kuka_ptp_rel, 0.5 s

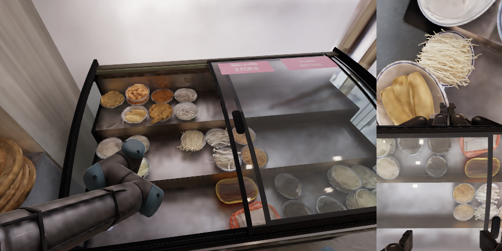R joints 44 -126 111 -95 -71 -42, 373 -471 616, 47 -1 -88, 1 100 -1, 87. L joints 53 -65 117 -118 -79 -247, 433 308 164, -21 39 -90, 43 -79 -44, 5. Camera 135 52 923, 67 -8 -74, -12 -99 0

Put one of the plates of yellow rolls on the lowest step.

R: GRIP(87.6)
L: PTP_REL {A1 -1.82, A2 5.54, A3 8.77, A4 -14.19, A5 -0.73, A6 -1.56}
L: GRIP(0.4)
